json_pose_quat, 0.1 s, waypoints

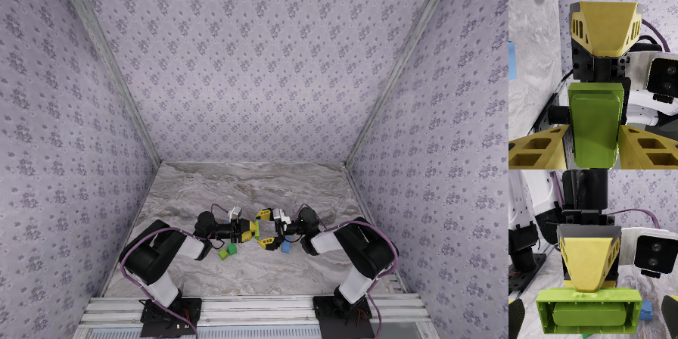R 231 -4 165, -3 100 -1, 100 3 -2, 93. L 225 12 160, 2 -100 -2, 4 -2 100, 31. Camera -119 37 875, 68 -3 -73, -2 -100 3
{"right": {"position": [0.231, -0.004, 0.165], "rotation": [0.512, -0.501, -0.505, -0.483], "gripper": 0.093}, "left": {"position": [0.225, 0.012, 0.160], "rotation": [0.700, 0.713, 0.022, -0.008], "gripper": 0.031}}

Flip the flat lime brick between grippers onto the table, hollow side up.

{"right": {"position": [0.232, -0.005, 0.166], "rotation": [0.508, -0.501, -0.505, -0.485]}, "left": {"position": [0.226, 0.012, 0.165], "rotation": [0.699, 0.715, 0.016, -0.003], "gripper": 0.020}}
